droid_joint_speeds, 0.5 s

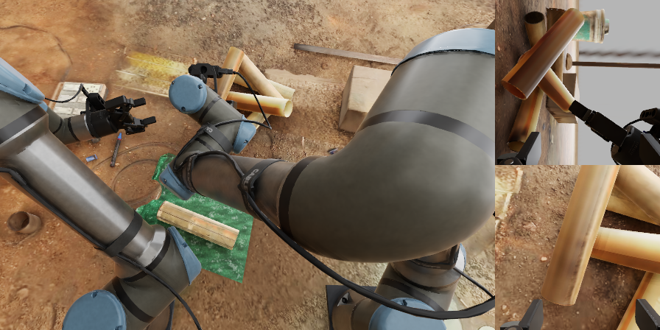R joints -34 -119 -105 -29 62 55, 584 120 149, 55 -5 -83, -7 -100 1, 83. L joints -44 -129 -100 -129 27 88, 549 311 172, 34 -94 0, 0 0 100, 87. Camera 72 -4 825, 42 2 -91, 2 -100 -2

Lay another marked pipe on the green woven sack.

[-0.13, -0.32, 0.67, -0.56, -0.18, 0.51, 0.04, 0.00, 0.00, 0.00, 0.00, 0.00, 0.00, 0.00]
